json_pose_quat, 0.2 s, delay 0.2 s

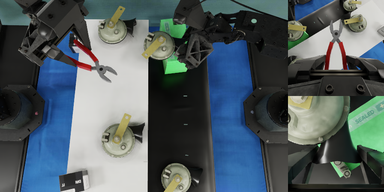R 156 -105 233, 22 49 -84, 90 -43 -1, 49. L 67 145 350, -30 -42 -86, -83 56 2, 47. Camera -166 -4 811, 28 0 -96, 1 -100 0
{"right": {"position": [0.156, -0.105, 0.233], "rotation": [0.154, -0.812, -0.512, -0.235], "gripper": 0.049}, "left": {"position": [0.067, 0.145, 0.350], "rotation": [0.237, 0.457, -0.850, 0.117], "gripper": 0.047}}

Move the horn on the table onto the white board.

{"right": {"position": [0.139, -0.039, 0.243], "rotation": [0.191, -0.756, -0.577, -0.243], "gripper": 0.005}, "left": {"rotation": [0.237, 0.457, -0.849, 0.116], "gripper": 0.044}}
